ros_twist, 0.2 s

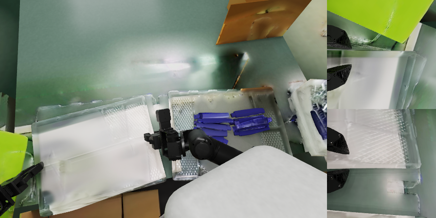R 366 91 19, 44 29 -85, 10 -96 -27, 30. L 320 608 19, 60 -14 -79, 13 -95 27, 31. Camera 162 71 859, 35 -7 -93, -19 -98 0

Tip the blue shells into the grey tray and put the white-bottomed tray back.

right_twist: {linear: {x: 0.008, y: -0.020, z: 0.062}, angular: {x: 0.00, y: 0.00, z: 0.00}}
right_gripper: {position: 0.032}
left_twist: {linear: {x: 0.013, y: 0.009, z: 0.060}, angular: {x: 0.00, y: 0.00, z: 0.01}}
left_gripper: {position: 0.032}
